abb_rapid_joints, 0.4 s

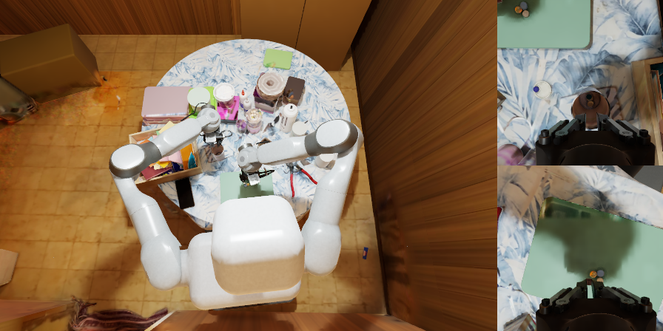R joints 48 68 -104 110 -9 19 -49, 354 -53 119, 0 0 -100, -27 96 0, 10. L joints -34 -67 86 -75 10 -37 61, 543 96 145, -1 0 -100, 0 100 0, 18. Camera 19 -28 1360, 32 -2 -95, -10 -99 -1
T_ROB_R: MoveAbsJ [47.6,68.1,-104.3,110.0,-8.8,18.8,-49.4], vmax, fine, tool0;
T_ROB_R: g_MoveTo 9.6;
T_ROB_L: MoveAbsJ [-33.7,-67.2,86.1,-75.5,10.2,-37.2,60.9], vmax, fine, tool0;
T_ROB_L: g_MoveTo 18.0;

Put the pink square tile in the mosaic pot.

T_ROB_R: MoveAbsJ [47.9,68.2,-104.2,110.0,-8.6,18.8,-49.6], vmax, fine, tool0;
T_ROB_R: g_MoveTo 5.6;
T_ROB_L: MoveAbsJ [-33.8,-67.4,86.4,-75.5,10.1,-37.1,60.6], vmax, fine, tool0;
T_ROB_L: g_MoveTo 17.7;
